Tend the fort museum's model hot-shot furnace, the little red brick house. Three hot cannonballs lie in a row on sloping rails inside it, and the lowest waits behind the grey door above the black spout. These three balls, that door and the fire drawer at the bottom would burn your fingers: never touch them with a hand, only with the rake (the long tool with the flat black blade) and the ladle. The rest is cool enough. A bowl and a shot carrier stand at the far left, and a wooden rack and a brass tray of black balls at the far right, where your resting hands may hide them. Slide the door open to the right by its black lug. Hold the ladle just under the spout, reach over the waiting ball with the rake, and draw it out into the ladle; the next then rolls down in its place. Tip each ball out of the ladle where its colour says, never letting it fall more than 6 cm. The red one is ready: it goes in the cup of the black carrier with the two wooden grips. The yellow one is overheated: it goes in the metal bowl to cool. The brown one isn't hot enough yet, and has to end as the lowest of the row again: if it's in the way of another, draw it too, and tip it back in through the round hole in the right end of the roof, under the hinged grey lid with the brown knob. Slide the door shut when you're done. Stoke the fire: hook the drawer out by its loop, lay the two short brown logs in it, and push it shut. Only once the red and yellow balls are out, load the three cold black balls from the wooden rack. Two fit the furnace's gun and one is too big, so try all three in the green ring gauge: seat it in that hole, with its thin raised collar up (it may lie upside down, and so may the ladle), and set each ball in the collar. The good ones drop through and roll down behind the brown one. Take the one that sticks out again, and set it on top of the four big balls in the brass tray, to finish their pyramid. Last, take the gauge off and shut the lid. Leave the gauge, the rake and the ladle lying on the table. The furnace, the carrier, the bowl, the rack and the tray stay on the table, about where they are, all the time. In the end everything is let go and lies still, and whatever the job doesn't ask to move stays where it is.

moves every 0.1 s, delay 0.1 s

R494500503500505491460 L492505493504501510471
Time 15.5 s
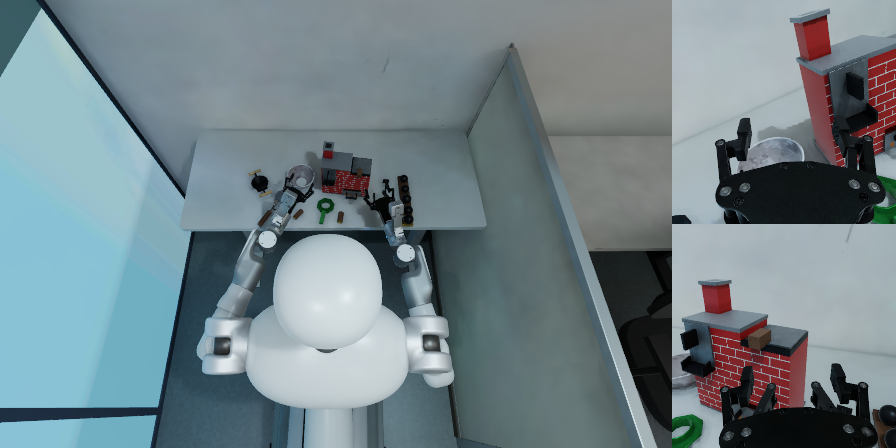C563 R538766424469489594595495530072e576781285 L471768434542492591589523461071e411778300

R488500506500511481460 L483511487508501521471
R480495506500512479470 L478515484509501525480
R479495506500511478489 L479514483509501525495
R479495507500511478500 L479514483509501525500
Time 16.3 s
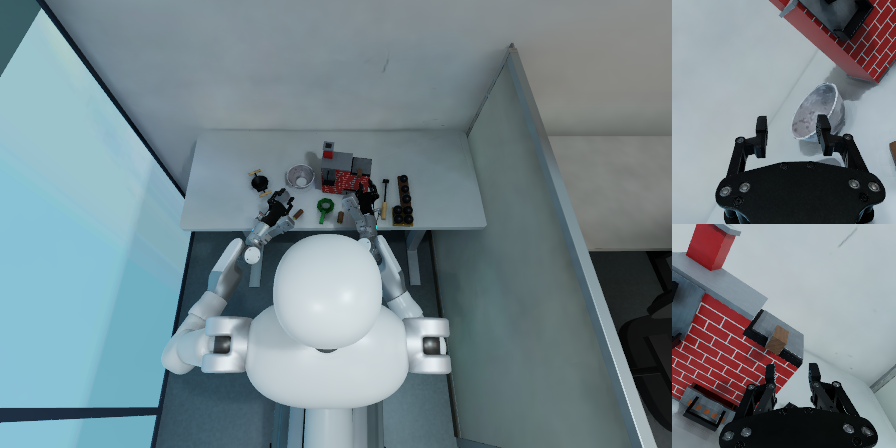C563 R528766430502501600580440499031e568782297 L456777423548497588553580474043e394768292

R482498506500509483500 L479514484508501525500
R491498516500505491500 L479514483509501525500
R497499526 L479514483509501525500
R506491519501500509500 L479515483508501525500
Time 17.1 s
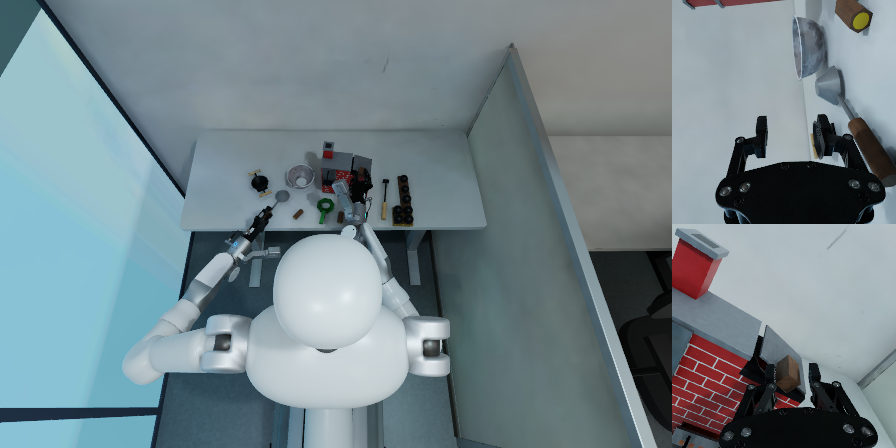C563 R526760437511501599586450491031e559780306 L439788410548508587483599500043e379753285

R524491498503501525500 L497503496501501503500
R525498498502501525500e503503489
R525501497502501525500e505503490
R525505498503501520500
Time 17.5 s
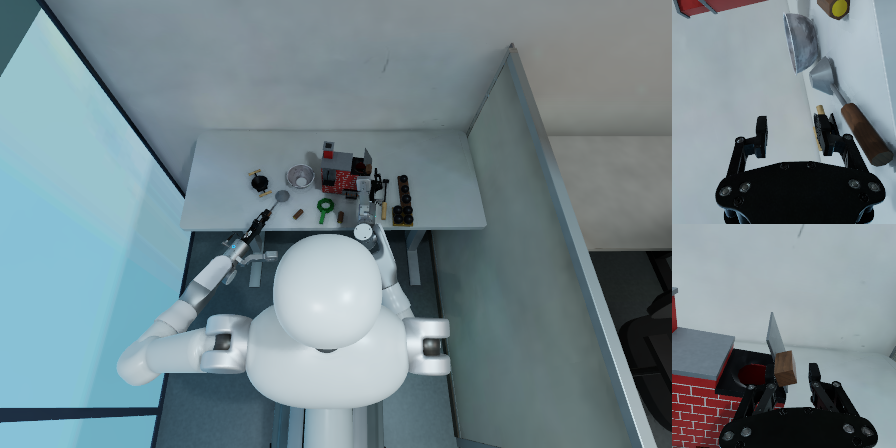C563 R534758437511501599598482489031e557782302 L438789410549508587481598501043e378751284

R523509498502501516500
R513508498500501508500
R506503499e507500500
Re507499502
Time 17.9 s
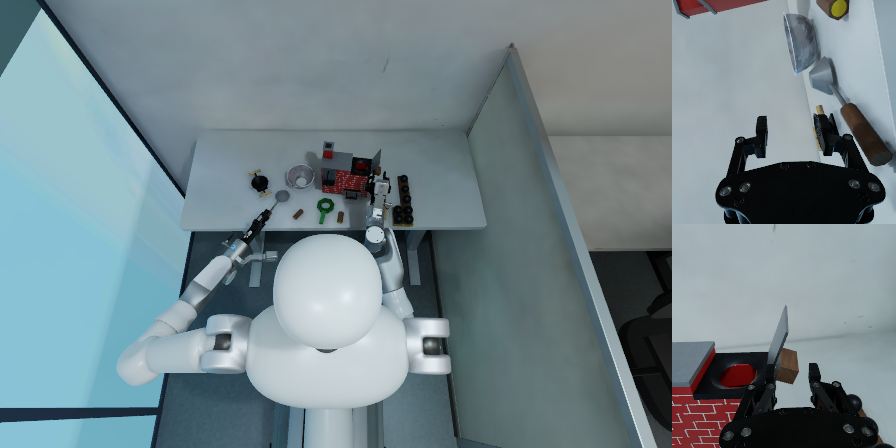C563 R540761436512501599599500488031e558783298 L438789410549509587481598501043e378751284

R500498500
hold
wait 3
R500504483499501501500 L497502499506501511500
R499510466498502501500 L493505497512502522500
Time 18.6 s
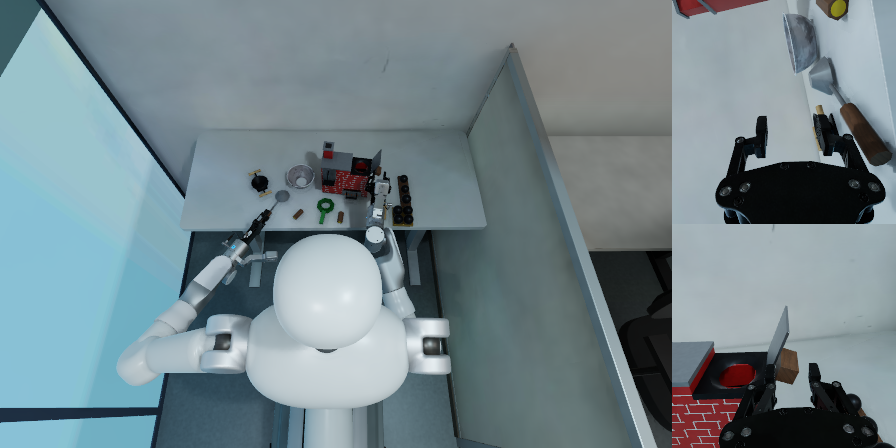C563 R540760434512500599599500488031e559783296 L438789409549509587474597505043e377751284

R506536466492503501500 L490506497515502527500
R511557475487504502500e510502474 L489506497517503529500
R516563480486506502500e511500480 L489506496517503530500
R514560481487505501500 L489506497517503529500
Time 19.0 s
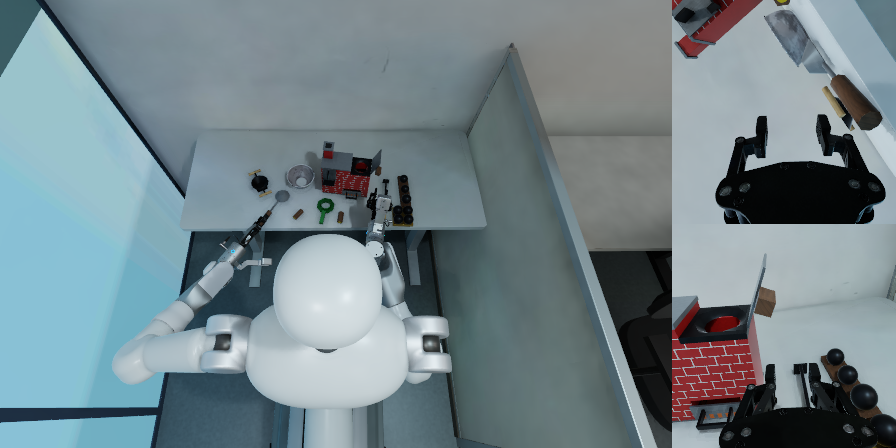C563 R544774423518512598598501482031e560784287 L435792408549508587443578526043e376749285

R511549484490504501500 L490506497516503529500
R510539487492503501500 L489506497516503529500
R505521493495502501500 L489505497517503529500
R502509497e509499501 L489505497517502529500
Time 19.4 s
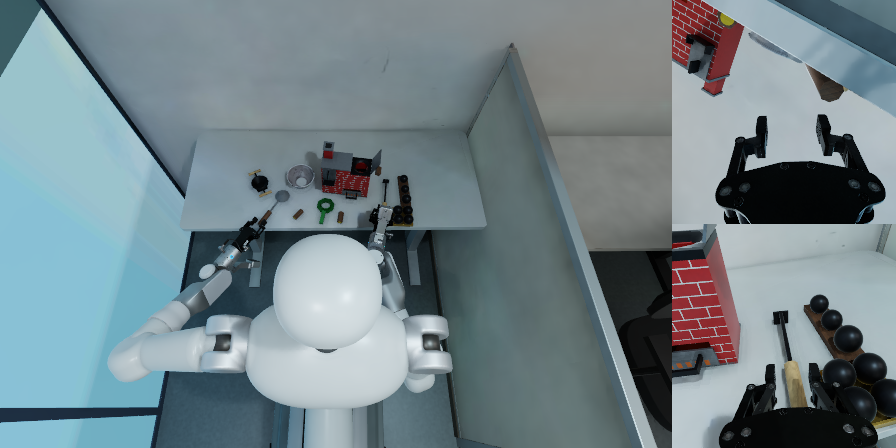C563 R548791418523524594597500477031e561784282 L431794406551507586419538544043e375746286

R500502500e511499504 L491504497514502524500
R500500500 L492503498511502519500
L495501500506501510500
R499502500 L498499501502500503500
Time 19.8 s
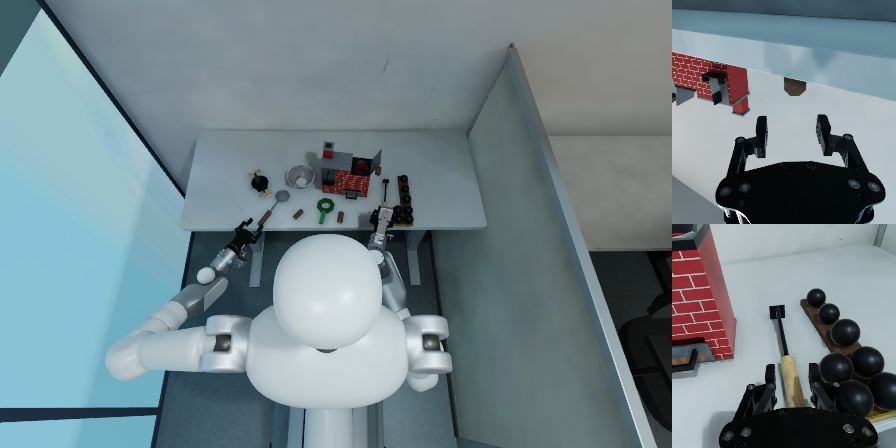C563 R548792417523525594597500476031e563784282 L427797404551508586414502551043e374745286

L500498501
L500498501
L500498501
L500498501
hold
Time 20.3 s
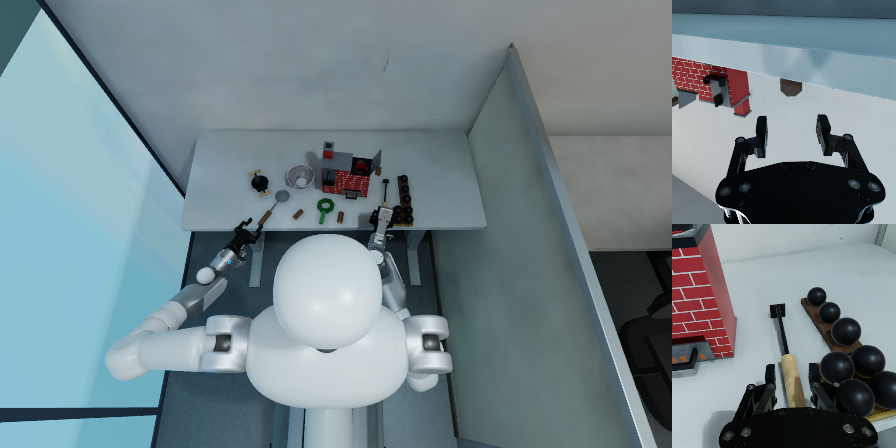C563 R548793417523526594597500476031e563784282 L427797405551508586414500551043e375746287

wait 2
R502513507 L507510512
R504526515500501500500 L514521523
R504530513 L517520525
R502526509 L514513523
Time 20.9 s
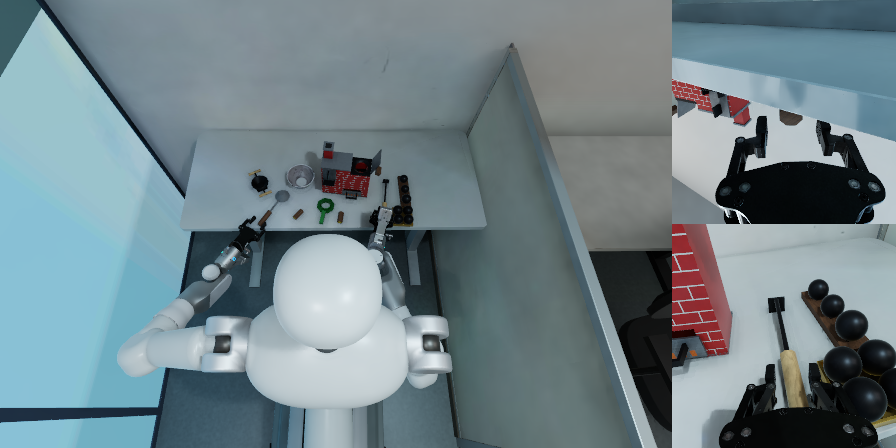C563 R549801421524525594597500475031e563784285 L431803411551508586414500551043e379752290

R501514504500501500469 L508506513500499499460
R500504501500501500469e504499503 L504501504500499499460
R499500500500500500481e505499502 L500501500500500500469
R499500500500499499483 L501502499500500500483
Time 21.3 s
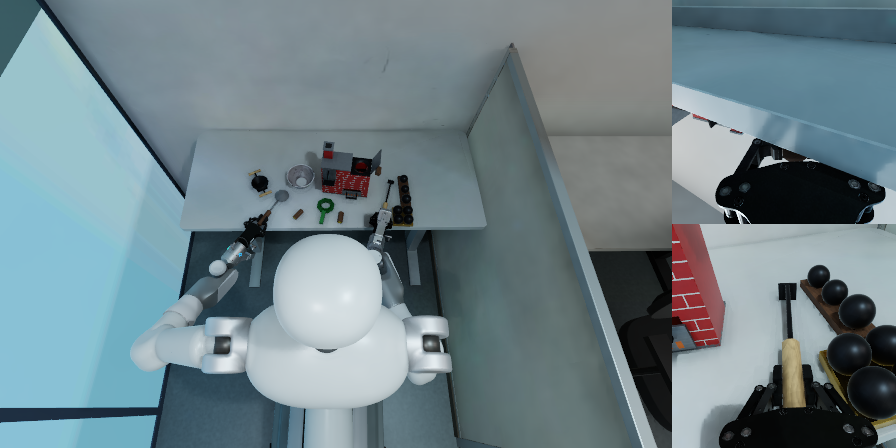C563 R549804422525526593597500474018e563784287 L433804415550507586413500550018e382756293

R499500500500500500483 L501501500500500500483
R500500500500500500483 L501501500499500500483
hold
hold
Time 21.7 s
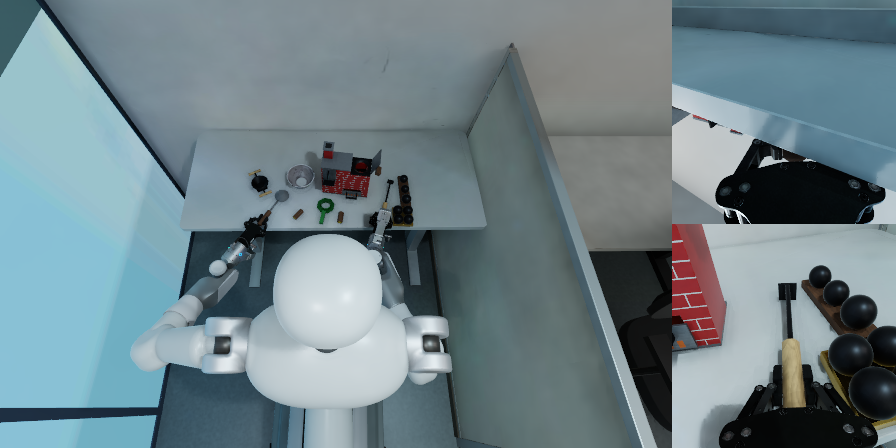C563 R549804422525525594597500475018e563784287 L433804415550507586413500550018e382756292

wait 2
R496483494 L499484494498501497490
R492467489500499500490 L498467488497501494490
R487465476499496501490 L502468492491500482490
R486474463498493501490 L508482497483500471490
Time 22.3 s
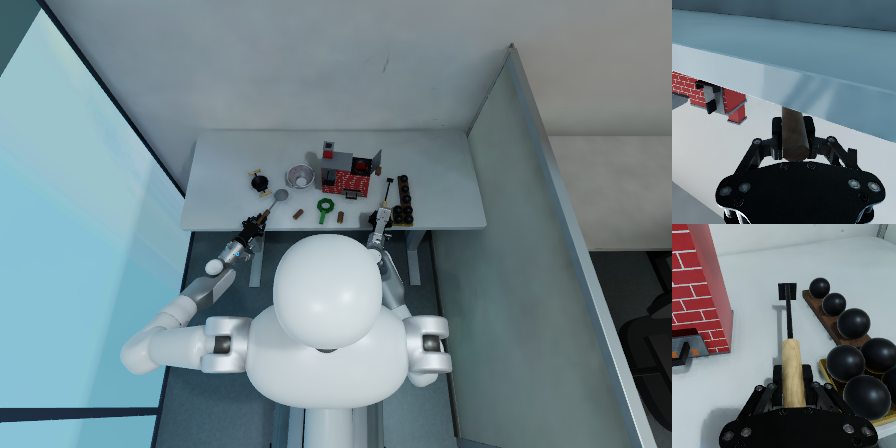C563 R547796419523526594597500476018e564784284 L433797412551508586414511550018e379752290

R486481456497492500490 L513487499481501467490
R486483455496491500490 L511486501482501466490
R485482455496491501490 L511487502482501466490
R485481456496491501490 L512488502481501466490
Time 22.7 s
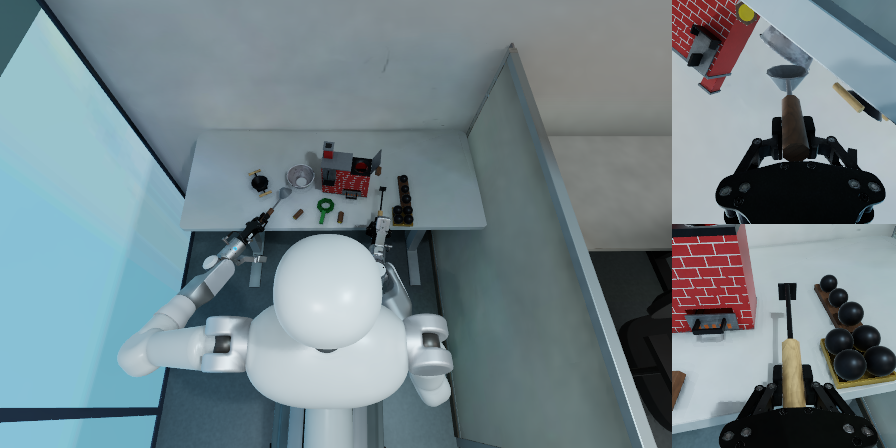C563 R541787400511532594599499488018e571781271 L438792411556507582437568537018e378751289

R474478468497489501490 L512487502481500466490
R465475480498487500490 L512487502481500466490
R459473493500487500490 L512489502481500466490
R457472502501487501490 L512489502481500466490
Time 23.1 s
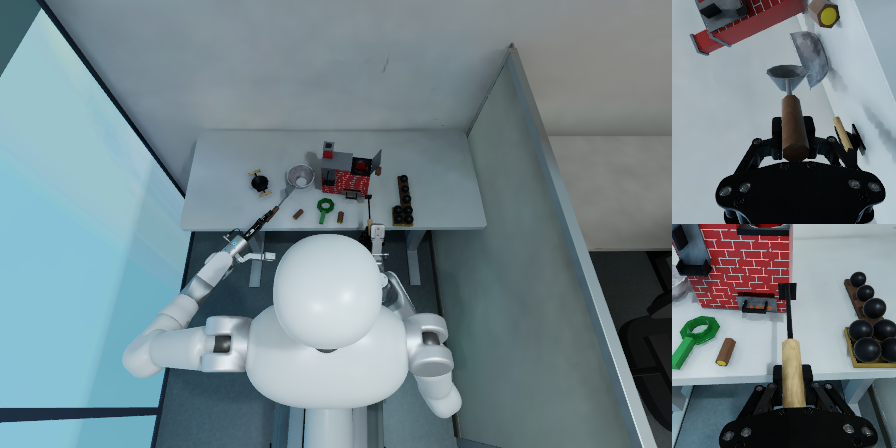C563 R530780391498536593600499503018e574780267 L442789412559504581474595515018e379753289

R455472507501488501490 L512492502480501467490
R456473509501489501490 L512495502478502468490
R453479511501491501490 L510497502477503468490
R453485514501494500490 L510497502478503469490
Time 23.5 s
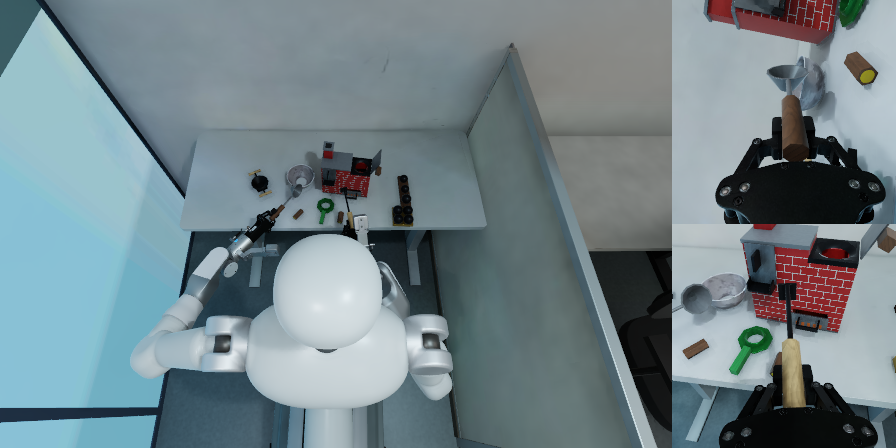C563 R513771393482536592598500519018e569783278 L448787411562501578522596481018e382757289

R458490513501496500490 L510498503478502469490
R465492511501497501490 L511499503477503469490
R481496506e494499518 L512499502477504469490
R493498502e504498513 L512499502477503469490
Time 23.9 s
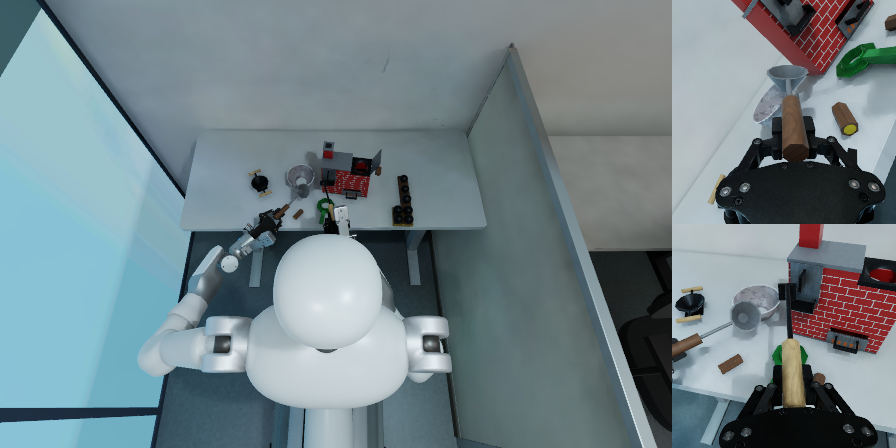C563 R498767398477535591597500525018e560784288 L452787412566499575558564450018e385760291

L512499502477503469490
L511500502477503470490
L509500502482502476490
L508500502486502482490
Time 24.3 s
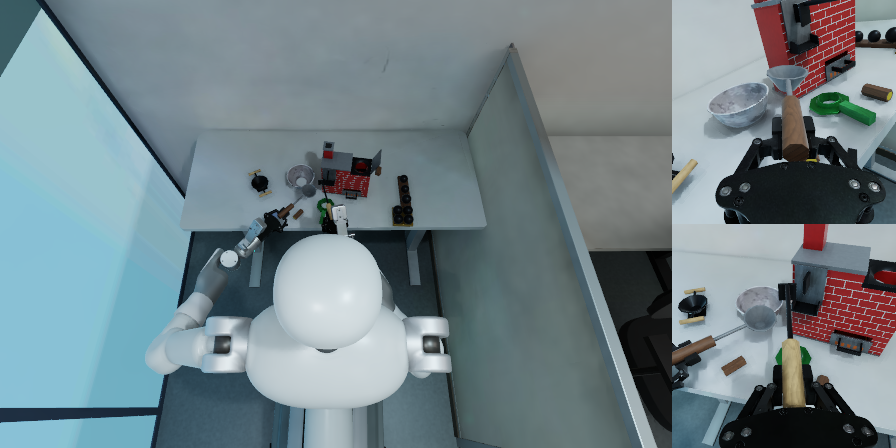C563 R497767398477535591597500525018e561784290 L457786412568495573573515433018e388763292

Re506498507 L503500502493501490490
Re506498507
hold
hold
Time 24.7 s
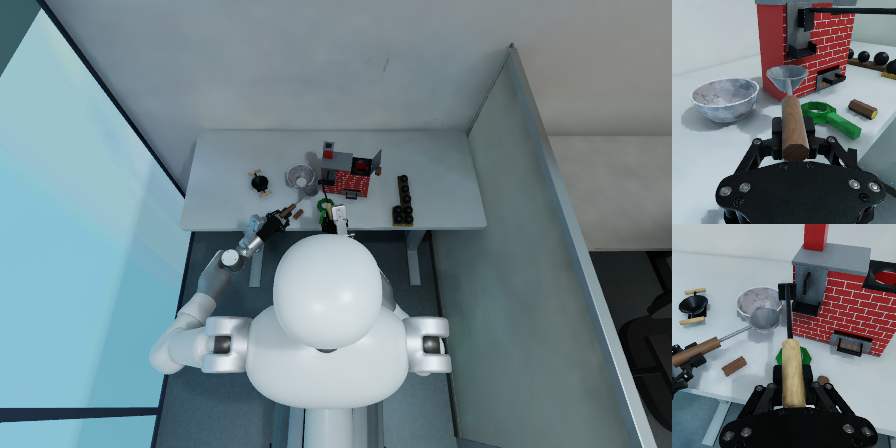C563 R497767398477534591597500525018e562784292 L458787412568493573573500432018e389765292

hold
hold
hold
hold
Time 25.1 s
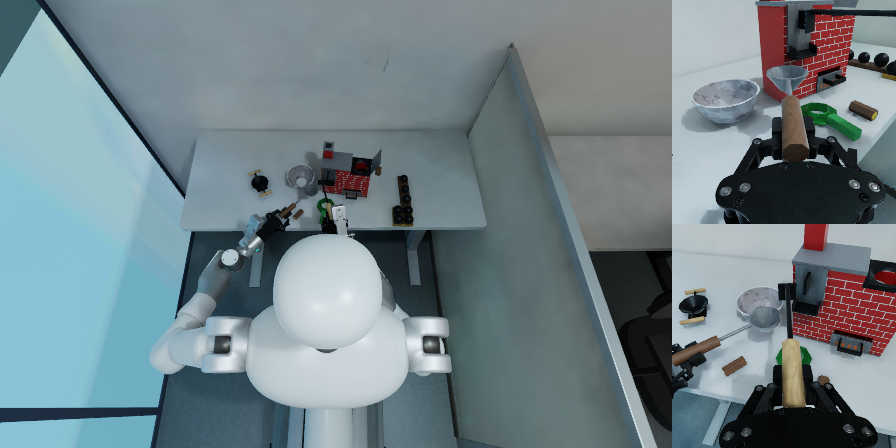C563 R497767398477535591597500525018e562784292 L458786412568493573573500432018e390765292

hold
hold
R497501514500503499490 L512501500
R493501529500506499490 L523501501
R507499519500507500490 L531500500
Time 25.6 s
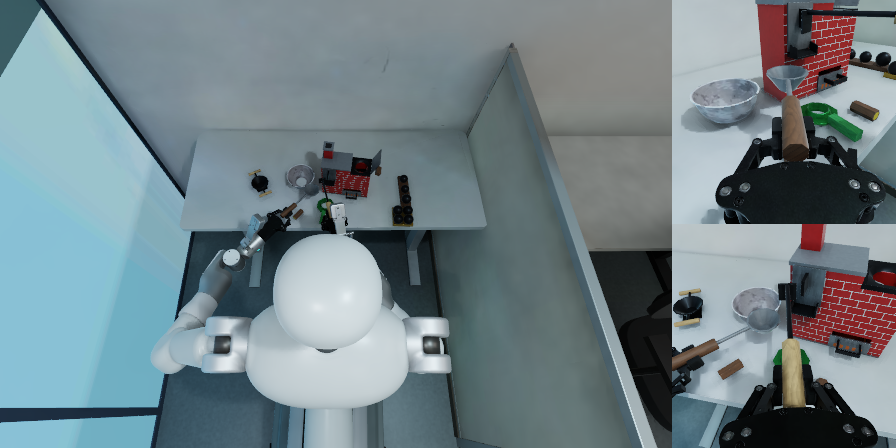C563 R496768402480535591598499522018e561783293 L460787413568493573573500432018e391766293

R526498503500506500490 L530499501
R533500496500505500490e522499493 L528500501
R532500496500505500490e523499494 L525499500
R507502500500504499490 L515499500
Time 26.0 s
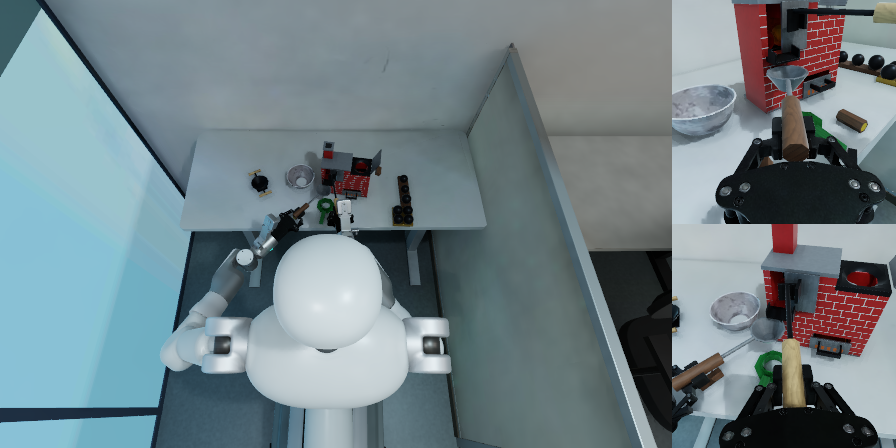C563 R505767404486535593599499515018e561783294 L471787413568493573573500432018e395769295

R484504502499503500490 L506499499
R473506502496501500490
R479506503495500500490
R488503502e495498511
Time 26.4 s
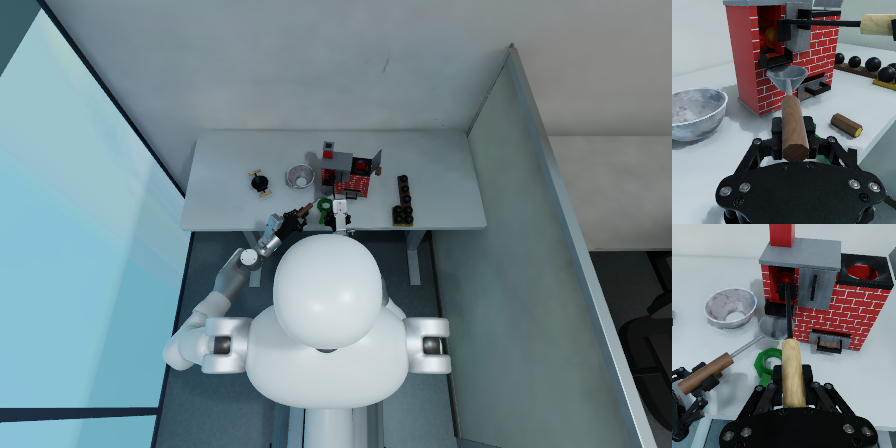C563 R500770405490539591599499511018e557783296 L474787413568493573573500432018e396770295

R497501501e504498508
hold
hold
hold
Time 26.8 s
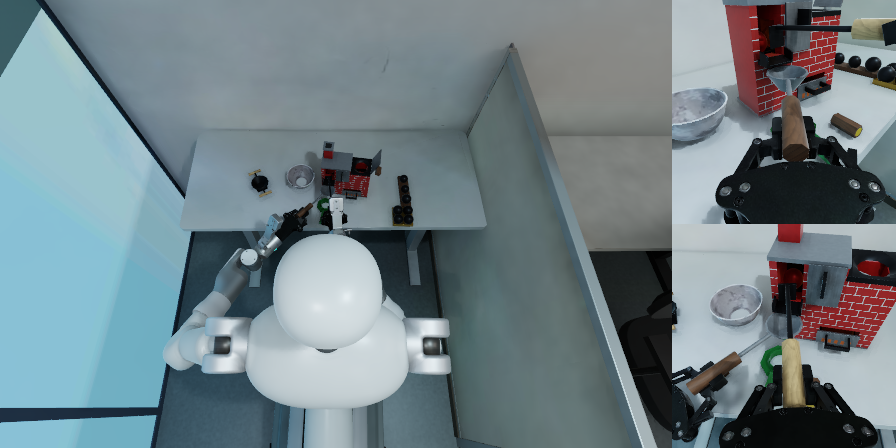C563 R499770405490540591599500511018e555783299 L474787413568493573573500432018e396770295

R497497505504503500490
R494494510507506501490
R494491513504504501490
R498489516
R502490519e502493522
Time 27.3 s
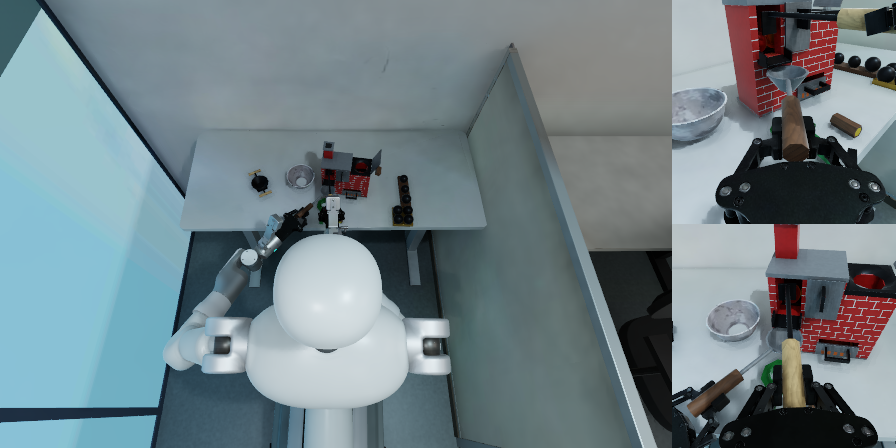C563 R497767410495534594600500506018e554782302 L474787413568493573573500432018e396770295

R503495519e507493523
R504496520
R503498519
R504498520
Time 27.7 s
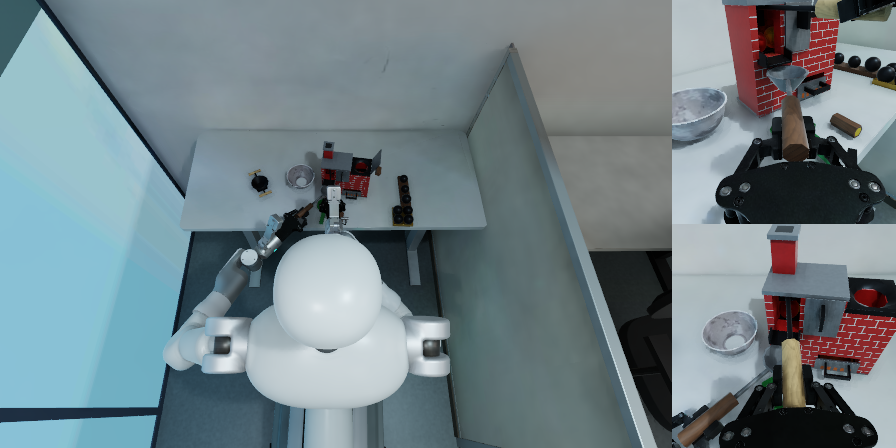C563 R498766416495535594600499506018e555780309 L474787413568493573573500432018e396770295

R503499519
R503503515499500500490e507493516
R502507512e509493514
R502510507497500499490
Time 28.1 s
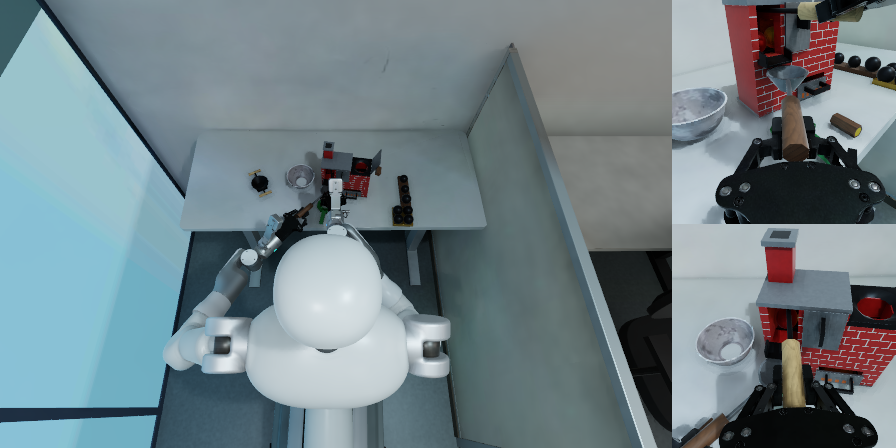C563 R499767423494535593600500506018e556778313 L474787413568493573573500432018e396770295

R499513502495500499490
R499507494
R499502487e505501497
R497500480e506503493
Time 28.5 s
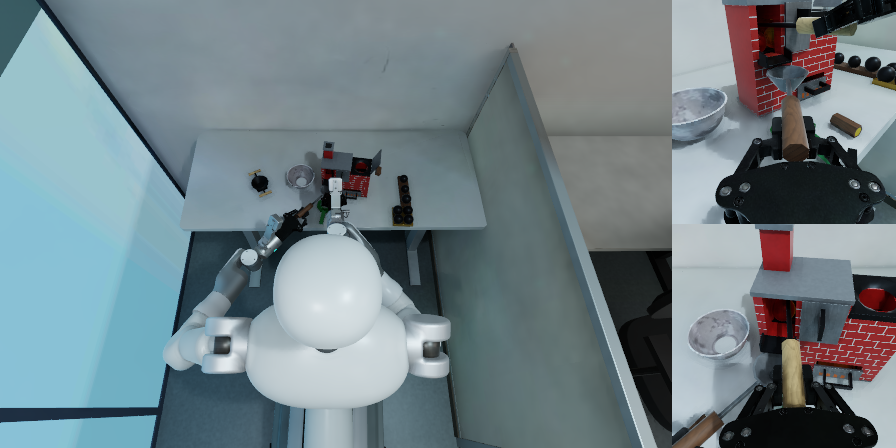C563 R499771423495539592600499505018e556777314 L474787413568493573573500432018e396770295

R497500479
R496500475
R497501472
R496500470
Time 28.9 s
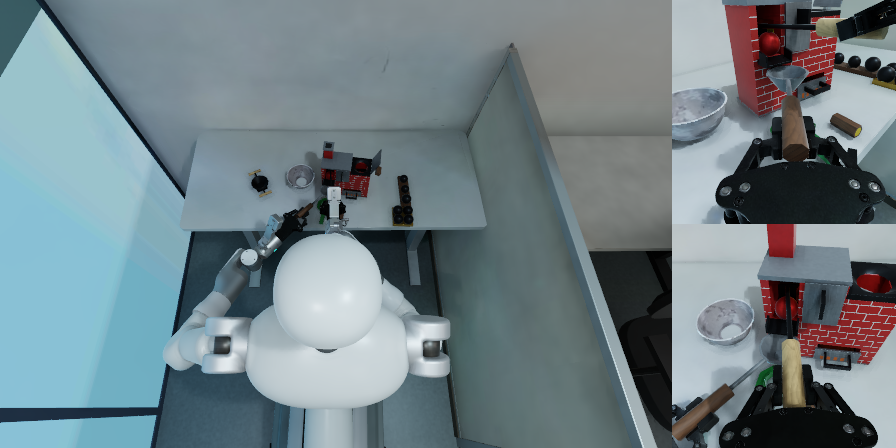C563 R498770412495539592600499505018e558779309 L474787413568493573573500432018e396770295

R496499470
R497499482
R499500493e496503491
Re496502494
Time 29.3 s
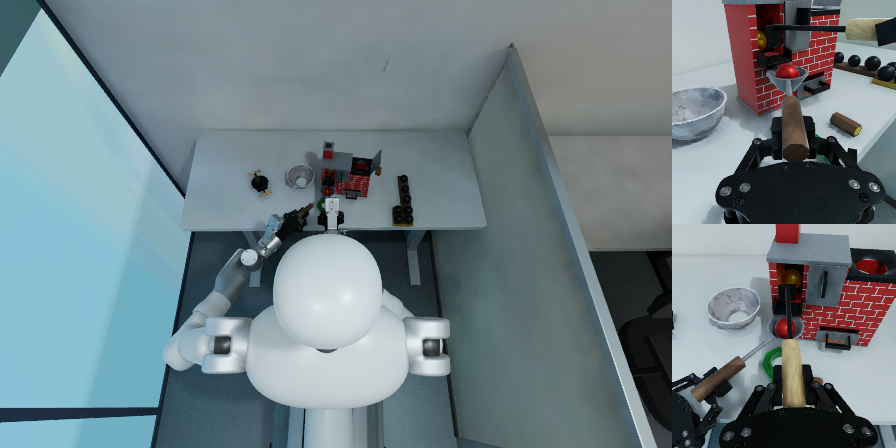C563 R497770405495539592600499506018e558781305 L474787413568493573573500432018e396770295

hold
hold
hold
L479499499
L459499498
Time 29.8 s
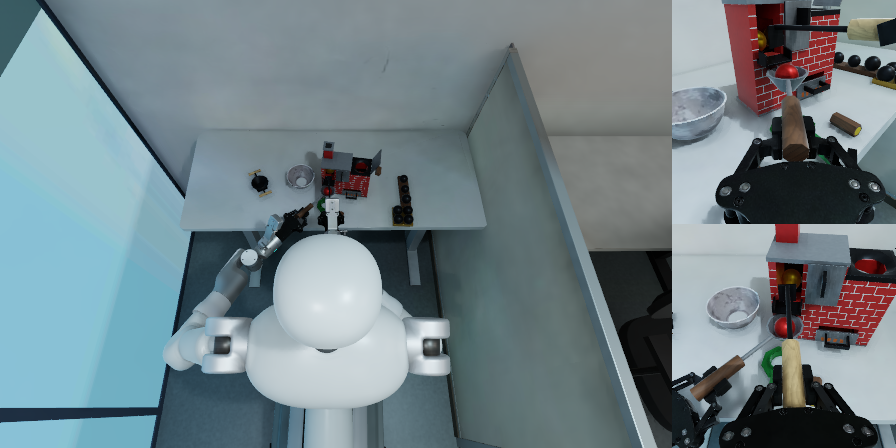C563 R497770405495539592600499506018e557781303 L473787412568492572573499431018e395769295

L442501502502498505490
L439501505503498508490
L437499511504496512490
L437498515505493516490
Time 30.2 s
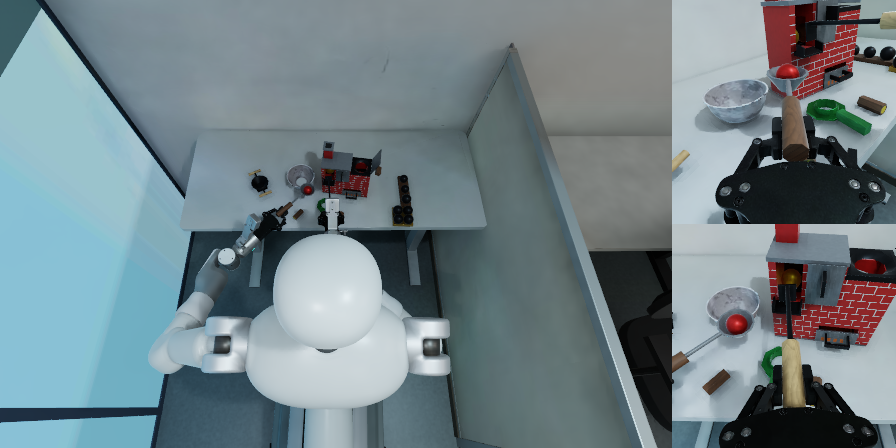C563 R497770405495539592600499506018e557781303 L448786415567496574574509433018e387762293

L439496517506493517490
L439497518507493518490
L439497519507493518490
L438497520507492518490
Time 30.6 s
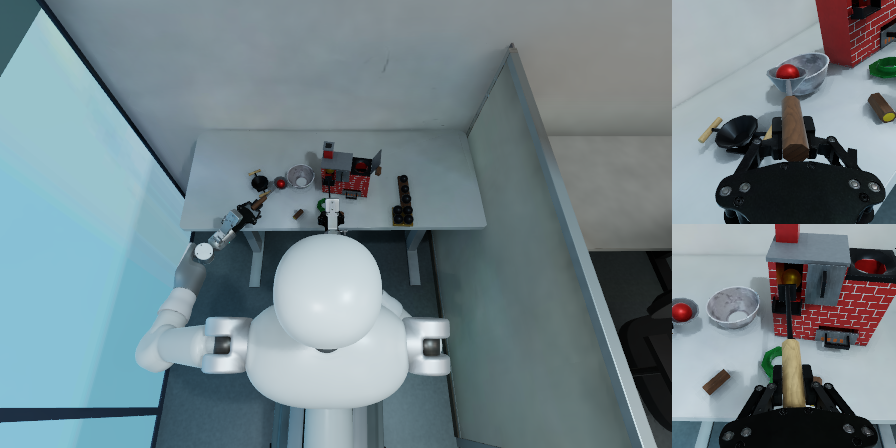C563 R497770405495539592600499506018e557781303 L425785422560504580574534443018e382756294

L439497519507492518490
L441498519507493518490
L463499512507495520490
L484500507507497522490
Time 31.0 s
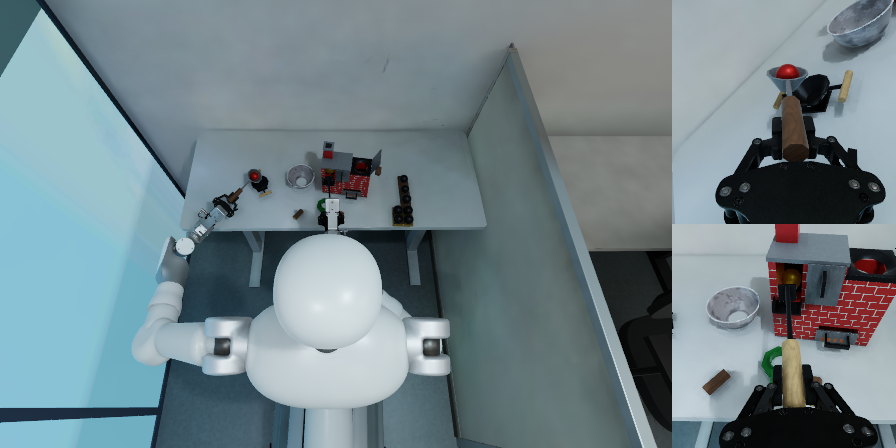C563 R497770405495539592600499506018e557781303 L405785428551509585568557453018e380753297

L501502500506500523490
L505503499505499522490
L507500497504500519490
L508498497504500517490
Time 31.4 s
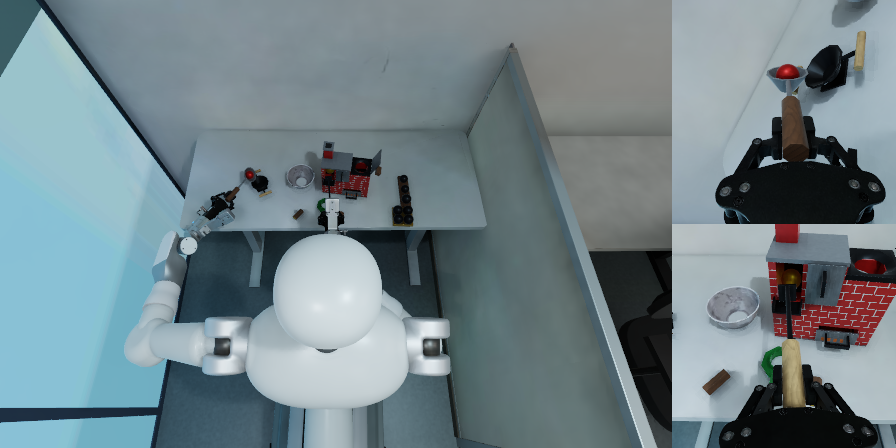C563 R497770405495539592600499506018e557781303 L405785429546517587546579460018e378750295

L506497498504500517490
L508498497504500517490
L507498497504500516490
L507500497503500515490
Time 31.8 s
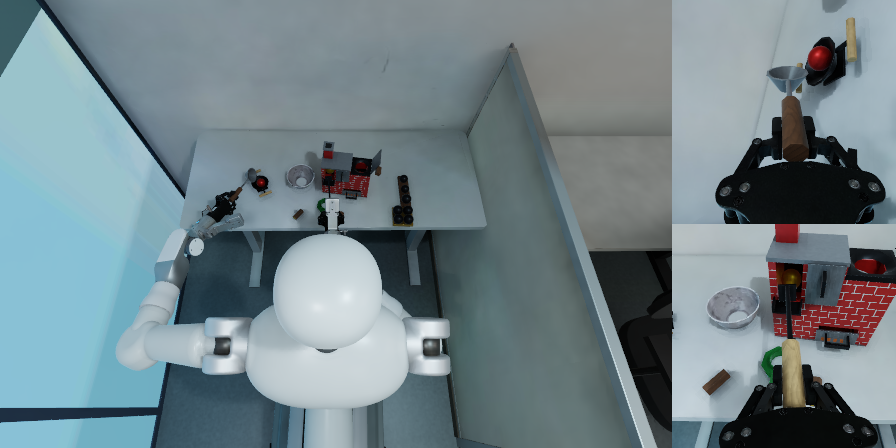C563 R497770405495539592600499506018e557781303 L408784428541521589525591466018e376746293

L503501498502500509490
hold
L499502500
L499502500
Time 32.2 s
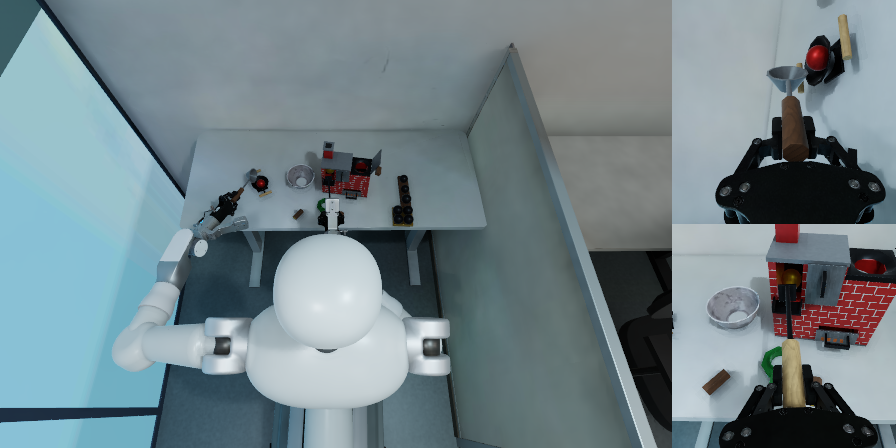C563 R497770405495539592600499506018e557781303 L409784427539523589515594469018e375745292

hold
hold
hold
hold
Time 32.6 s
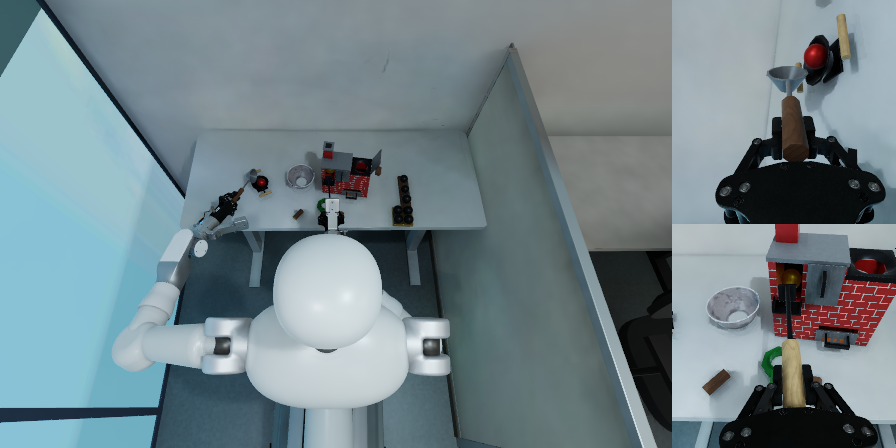C563 R497770405495539592600499506018e557781303 L409784427539523589515594469018e375745292

hold
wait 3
L494486501498500493490
L489472503496500485490
L496475502496500481490
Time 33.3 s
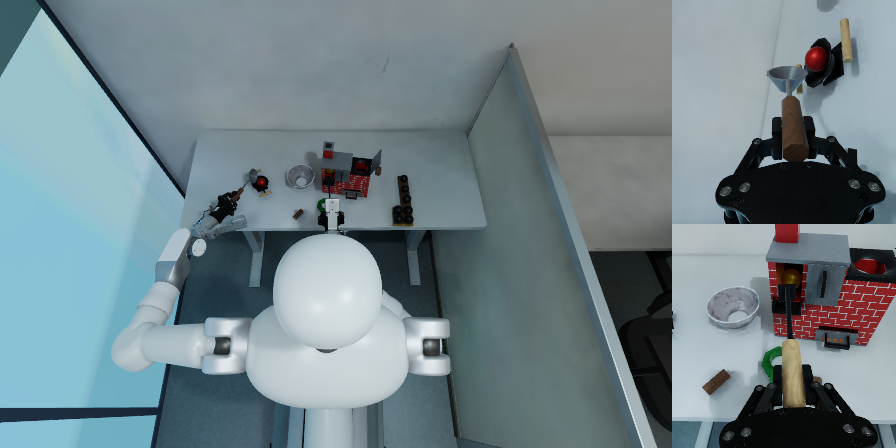C563 R497770405495539592600499506018e557781303 L408781427541523588523591466018e375744292

L509488498495500478490
L519499494494500476490
L521500494494500476490
L528502492494502476490
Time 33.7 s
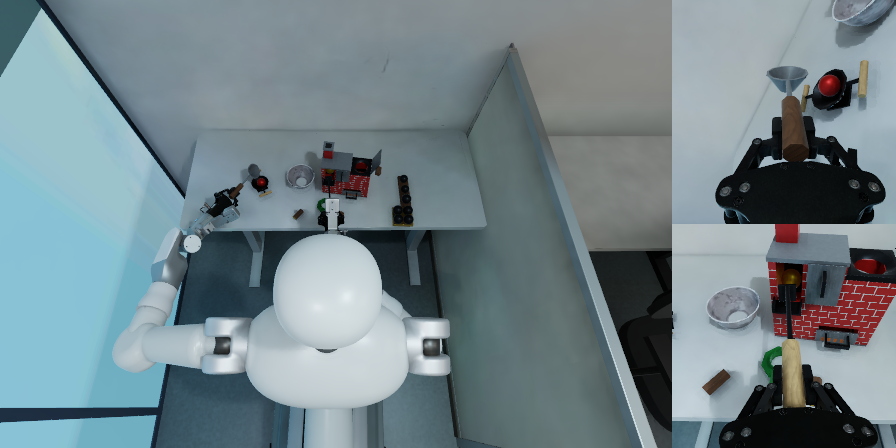C563 R497770405495539592600499506018e557781303 L411777427546516588551576460018e375746292

L532503491494503476490
L541506488492506477490
L548507486492508477490
L552509485492508477490
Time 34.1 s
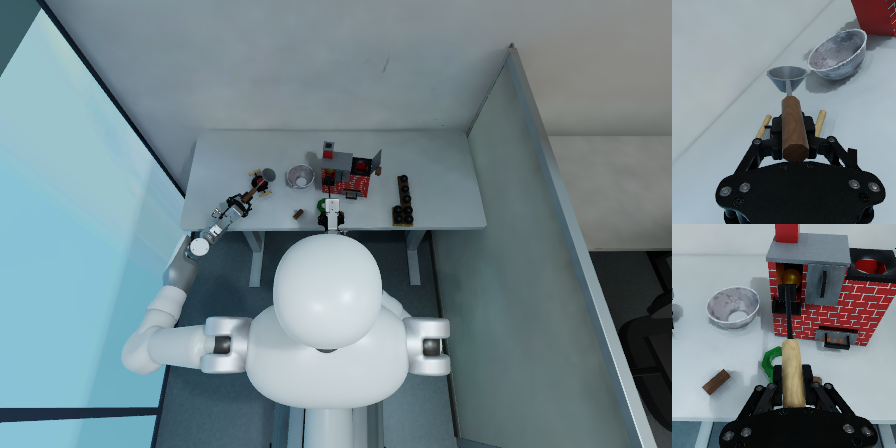C563 R497770405495539592600499506018e557781303 L425779423554508584570550449018e379752291

L554512484492508477490
L554513484492508477490
L554514485492508477490
L551512488493507481490
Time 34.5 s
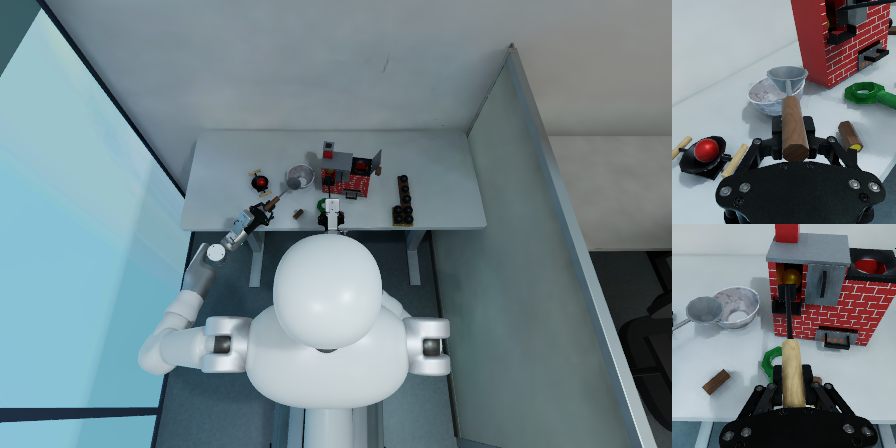C563 R497770405495539592600499506018e557781303 L446783416564499577575518437018e385760292

L548510491495505485490
L544505495497503492490
L541502498499502496490
L536496500
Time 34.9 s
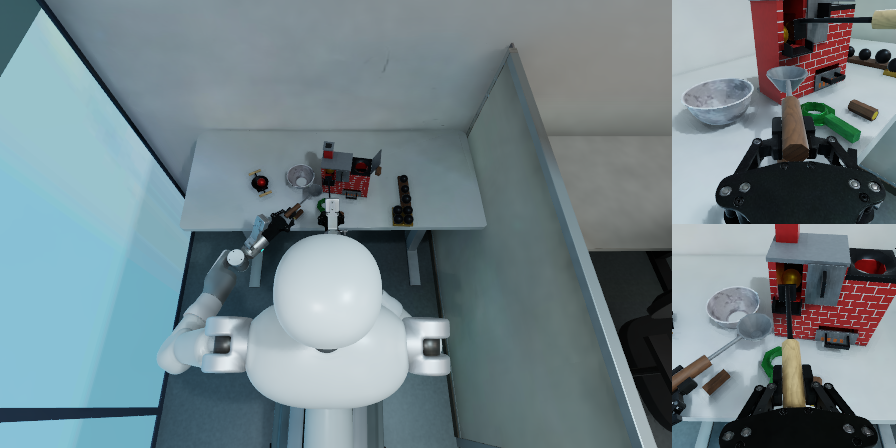C563 R497770405495539592600499506018e557781303 L464788413568493573573501432018e393768293

L532497500
L519496499
L507497499
L501498500
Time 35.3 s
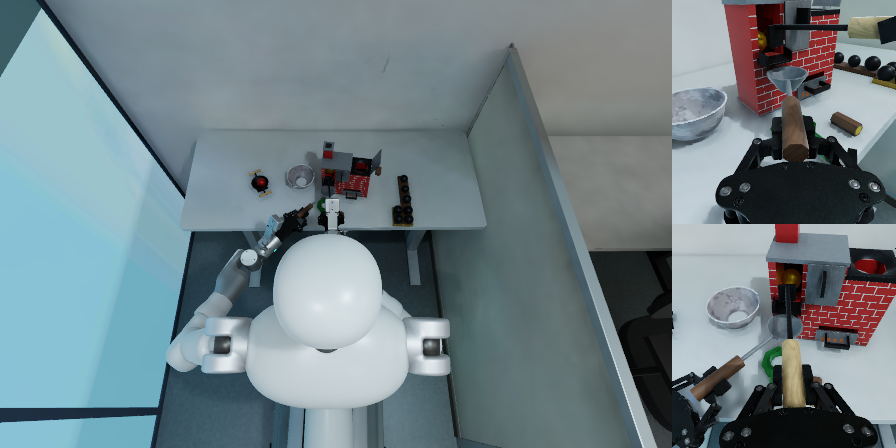C563 R497770405495539592600499506018e557781304 L474788413568492573573500431018e398771294

L500498500
L500498500
L500498500
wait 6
R500497506504500500490
R501493511507500500490
R502491515504500500490
R502489517
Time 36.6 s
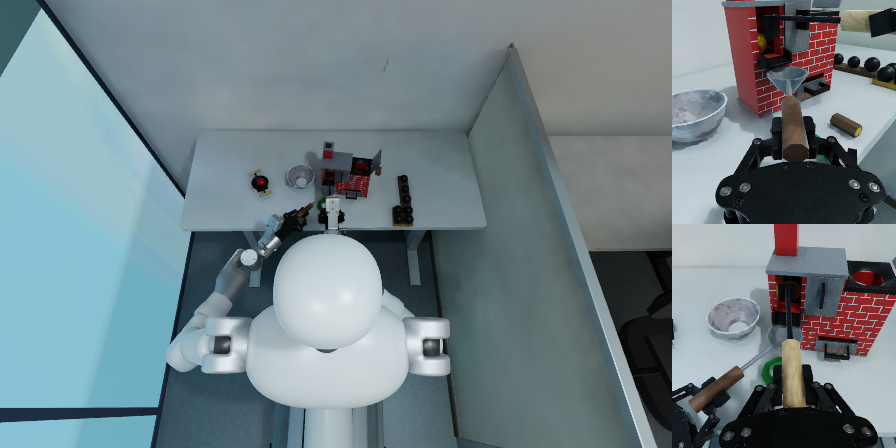C563 R497768408495534594600499506018e558781305 L474787413568492572573500431018e398771294

R503491519
R503495520
R503498520
R503498520
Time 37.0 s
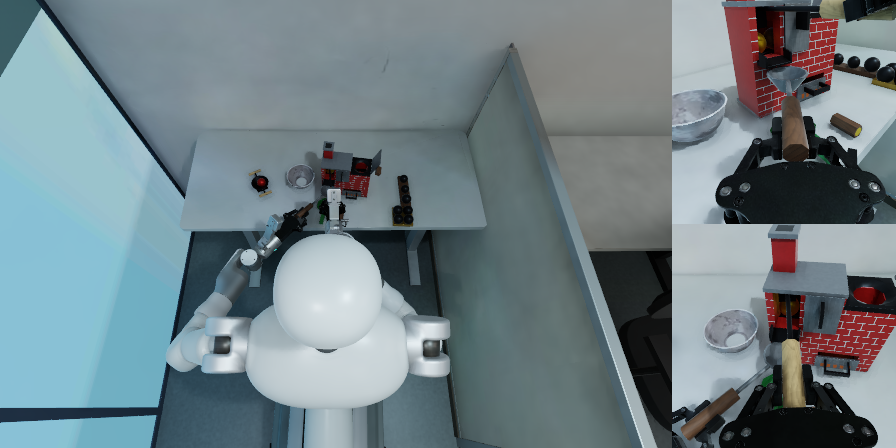C563 R498766415494534594600500506018e558779310 L474787413568492572573500431018e398771294

R503499519
R503499519
R502503516
R502507512499500500490
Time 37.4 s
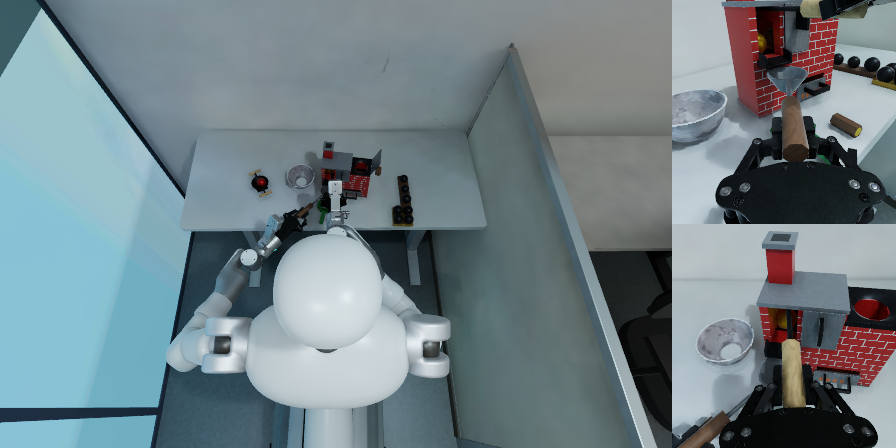C563 R499766422494534594600500506018e557777314 L474787413568492572573500431018e398771294

R501512507496500499490
R502513503495501499490
R500508494e504499502
R499503487e508501498
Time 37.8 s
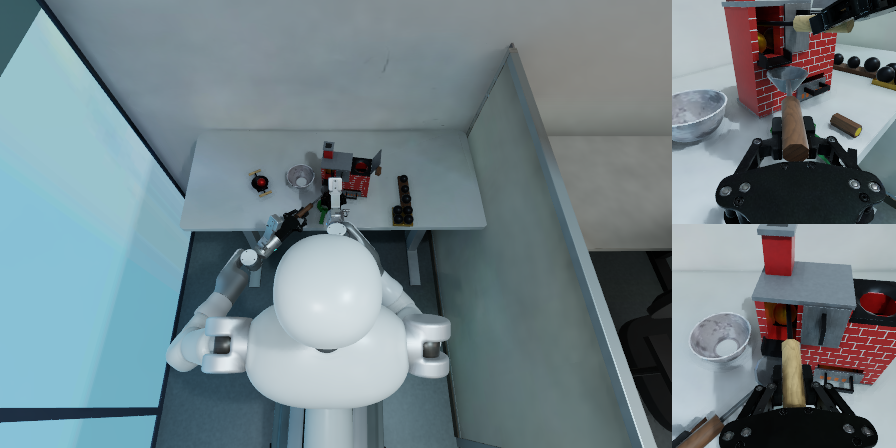C563 R499770424495538592600499506018e557777315 L474787413568492572573500431018e398771294

R498499482
R497500479
R497502475
R497502473
